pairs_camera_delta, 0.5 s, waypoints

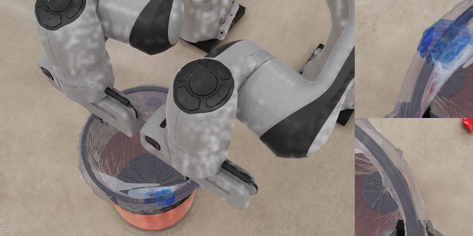R -146 -4 751, 2 51 86, -81 -49 32, 9. L 31 107 684, 1 51 86, -81 -50 30, 8. Camera 891, 0 -51 -86

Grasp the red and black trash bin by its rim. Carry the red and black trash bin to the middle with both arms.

R: position x=-3 y=+13 z=+10 rotation rx=-0.2 ry=-1.4 rz=+0.1 grip=-9 | L: position x=-2 y=+10 z=+13 rotation rx=-0.3 ry=-0.3 rz=+0.2 grip=-8
